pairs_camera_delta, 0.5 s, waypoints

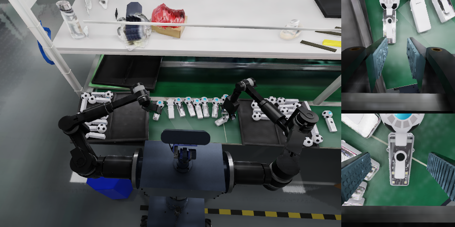R 409 18 1427, 1 50 87, 49 75 -44, 73. L -100 -11 1306, 10 15 98, 97 22 -13, 26. Camera 1321, -1 -50 -86

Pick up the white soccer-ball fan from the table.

R: position x=+1 y=+3 z=+4 rotation rx=-0.1 ry=+0.2 rz=+0.3 grip=-5 | L: position x=+0 y=+0 z=+0 grip=+40
